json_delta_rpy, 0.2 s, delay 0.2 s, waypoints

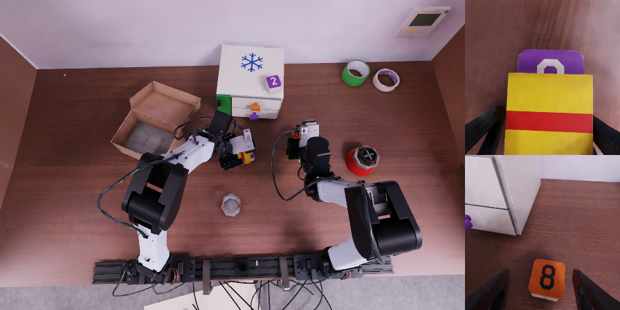R 415 -195 77, 89 7 -45, 8 -100 0, 59. L 365 6 19, 13 -49 -86, -98 -22 -2, 63. Camera 29 34 894, 36 -1 -93, -2 -100 0

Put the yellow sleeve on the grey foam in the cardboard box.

{"right": {"position": {"x": -12.7, "y": 30.2, "z": 4.0}, "rotation": {"roll": -0.6, "pitch": -0.5, "yaw": 24.1}, "grip": 0.64}, "left": {"position": {"x": -8.0, "y": -4.7, "z": 11.8}, "rotation": {"roll": -14.0, "pitch": -1.8, "yaw": -2.1}}}
